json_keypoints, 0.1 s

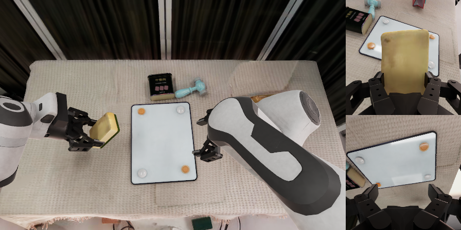R 485 -10 176, 1 53 -85, -100 2 0, 85. L 461 291 142, 17 -68 -71, -88 -43 20, 59. Camera 260 47 847, 39 4 -92, 15 -99 3
{"right": {"points": [483.6, -73.1, 278.2, 536.9, -11.1, 175.9, 432.2, -8.9, 176.3]}, "left": {"points": [439.9, 372.5, 227.0, 425.9, 273.5, 149.8, 495.4, 307.7, 133.8]}}

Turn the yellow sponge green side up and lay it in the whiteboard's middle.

{"right": {"points": [470.3, -81.8, 262.4, 523.3, 13.5, 189.9, 418.6, 14.1, 189.8]}, "left": {"points": [443.7, 344.6, 203.5, 445.1, 234.5, 152.0, 482.3, 245.0, 145.4]}}
